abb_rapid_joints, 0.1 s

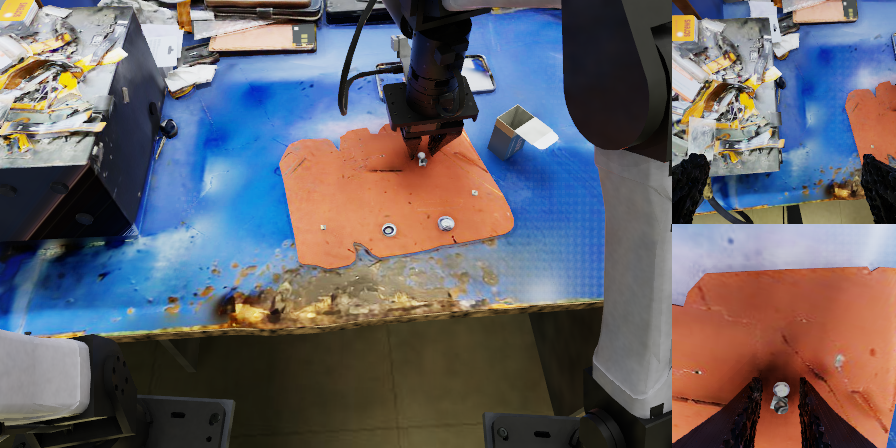R joints 23 123 89 -56 0 11, 370 -73 17, 1 1 -100, 19 -98 -1, 25. L joints 13 76 100 -84 7 10, 275 273 318, 49 -1 -87, 0 -100 1, 94. Camera -82 -3 545, 53 6 -85, 6 -100 -3
T_ROB_R: MoveAbsJ [23.0,122.6,89.5,-56.0,-0.3,11.2], vmax, fine, tool0;
T_ROB_R: g_MoveTo 25.5;
T_ROB_L: MoveAbsJ [12.5,76.5,99.9,-84.1,6.8,9.9], vmax, fine, tool0;
T_ROB_L: g_MoveTo 94.0;

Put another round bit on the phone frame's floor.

T_ROB_R: MoveAbsJ [23.0,124.1,89.7,-55.9,-0.3,11.3], vmax, fine, tool0;
T_ROB_R: g_MoveTo 25.3;
